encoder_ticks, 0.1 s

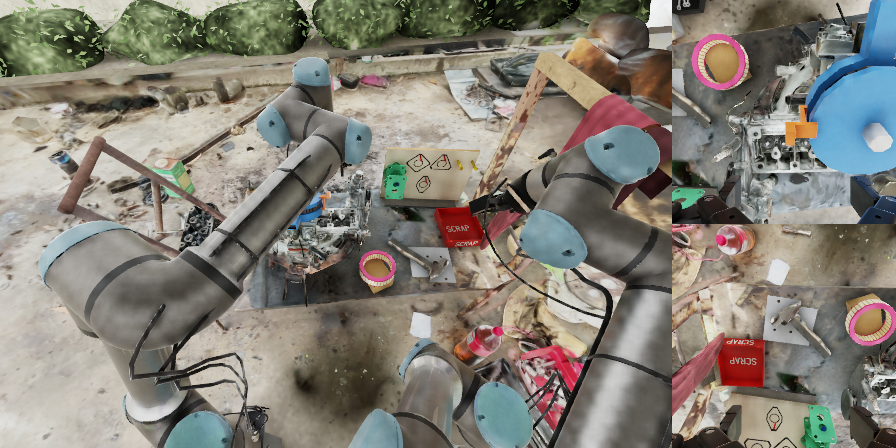R joints 45 -127 111 -96 -70 -42, 376 -361 418, 48 1 -88, -2 100 0, 88. L joints 52 -72 66 -92 -89 -30, 605 10 363, 12 -6 -99, 14 99 -5, 88. Camera -43 26 924, 63 -4 -77, -8 -100 -2
2565,607,3313,960,1249,1571,88,2641,1231,2799,1001,1039,1706,88

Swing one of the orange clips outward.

2565,607,3313,960,1249,1571,88,2640,1226,2811,993,1039,1704,47
